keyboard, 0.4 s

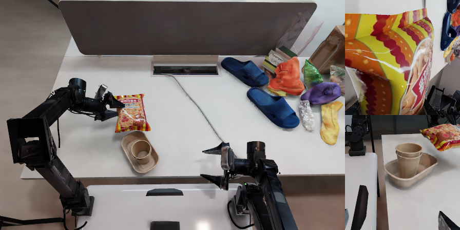R 130 727 245, -97 19 16, 16 1 99, 83. L -205 738 480, 81 55 20, 53 -83 17, 53. Camera 869, 2 85 53, 100 -2 0

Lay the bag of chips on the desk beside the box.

L> a92 f20 s64 q9 x3
